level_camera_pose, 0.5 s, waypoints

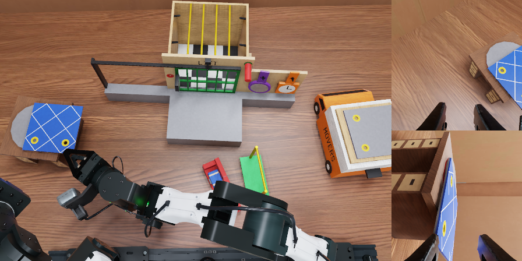R -289 747 196, -83 11 55, -8 -99 8, 35. L -375 596 89, -59 65 48, 63 -1 78, 21. Camera 893, 0 94 33, 100 0 0
R428687299417511555492401508035 L406649272441565548563499578021

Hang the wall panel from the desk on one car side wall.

R428690299418514555489401508034 L407648271439564547561500579021
